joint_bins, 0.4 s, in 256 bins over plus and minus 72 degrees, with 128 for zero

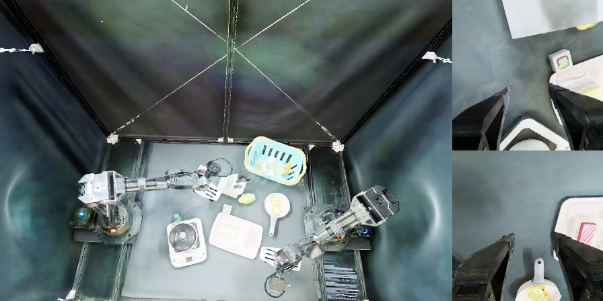R joints 29 -9 35 0 58 -44, -147 -208 108, -5 7 -100, 27 96 6, 41. L joints 16 7 15 1 52 -46, 112 64 115, 7 -25 -97, -50 -85 18, 45. Camera -212 12 1258, 43 -1 -90, 3 -100 3

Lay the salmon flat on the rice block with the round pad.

128 128 128 128 128 128 165 128 128 128 128 128 128 181
